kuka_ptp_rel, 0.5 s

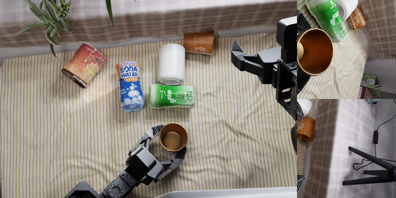R joints 10 -9 1 -124 -4 55 7, 476 -228 238, 80 12 -59, 16 -99 1, 94. L joints 1 18 -51 -61 6 -22 -3, 297 -38 42, 57 -71 -40, -78 -62 -2, 65. Camera 138 44 1011, 27 -3 -96, -10 -100 0

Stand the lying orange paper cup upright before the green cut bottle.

L: PTP_REL {A1 -0.13, A2 -0.35, A3 0.10, A4 1.38, A5 0.20, A6 -1.57, A7 -0.43}
L: GRIP(94.2)
